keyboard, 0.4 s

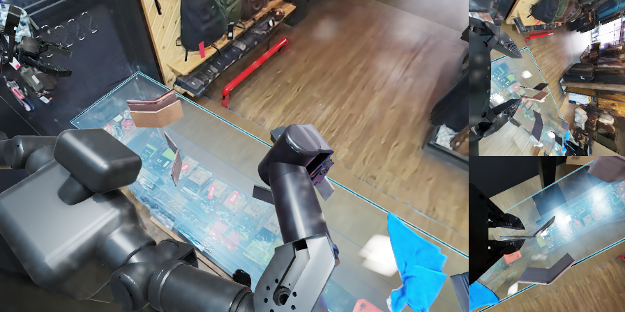R 167 746 328, -1 100 2, 90 0 44, 25. L -569 635 792, 76 60 24, 31 -2 -95, 103. Camera 890, 0 84 54, 100 0 0

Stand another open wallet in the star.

R> d12 f5 s8 k1 e1
